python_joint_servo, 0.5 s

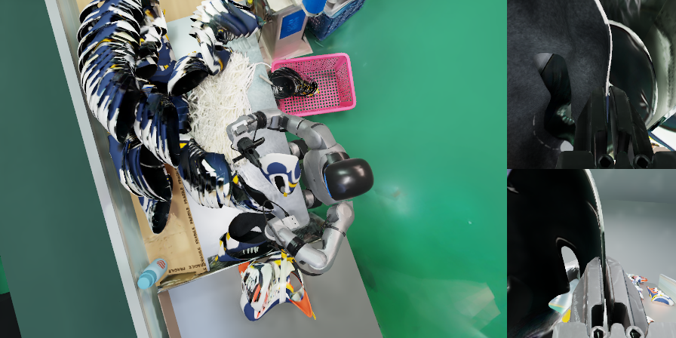R joints -45 -43 -4 7 85 26 76, 237 -102 380, -25 79 56, 97 21 14, 3. L joints -116 61 -121 -18 9 -12 -73, 275 180 100, 24 36 -90, -26 92 30, 4. Camera 263 -59 1322, -1 -4 -100, -96 28 0
right.servo_j([-0.779, -0.755, -0.065, 0.115, 1.492, 0.448, 1.324])
right.gripper.move(0.003)
left.servo_j([-2.029, 1.063, -2.106, -0.308, 0.151, -0.213, -1.282])
left.gripper.move(0.004)

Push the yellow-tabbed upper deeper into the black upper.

right.gripper.move(0.000)
left.servo_j([-2.025, 1.049, -2.114, -0.307, 0.150, -0.190, -1.304])
left.gripper.move(0.000)
